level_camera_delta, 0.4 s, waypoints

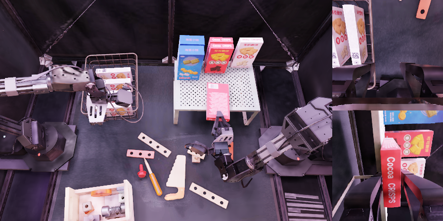R 193 792 373, -10 1 100, 0 -100 1, 20. L -228 787 372, -2 100 0, 8 0 -100, 40. Camera 957, 1 90 44, 100 -1 0

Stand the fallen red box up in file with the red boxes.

R500485502491500500489 L500500500500500500499
